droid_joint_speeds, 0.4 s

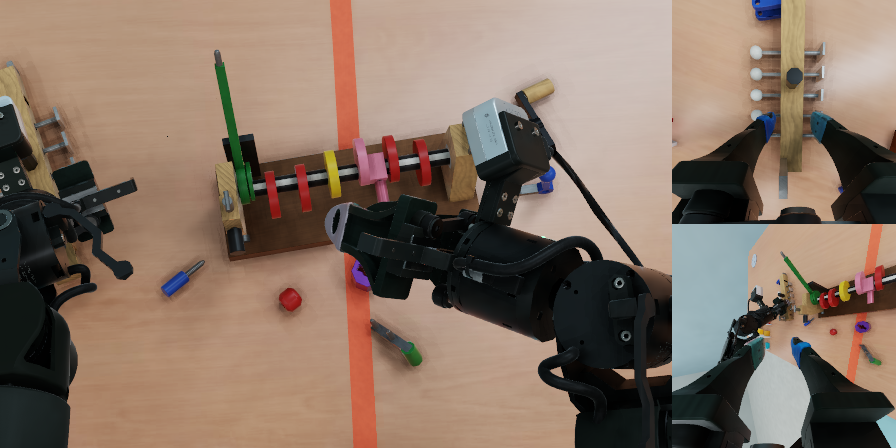R joints -8 8 -10 123 55 -20 -65, 246 -1 243, 47 71 -52, 8 -63 -77, 28. L joints -15 -19 9 58 -27 15 40, 346 259 36, 48 15 -87, 31 -95 0, 39. Camera 40 25 918, 30 -2 -95, -6 -100 0

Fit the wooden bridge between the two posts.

[0.00, 0.00, 0.00, 0.00, 0.00, 0.00, 0.00, 0.70, -0.03, 0.02, 0.00, -0.09, 0.00, -0.02, -0.05, 0.58]
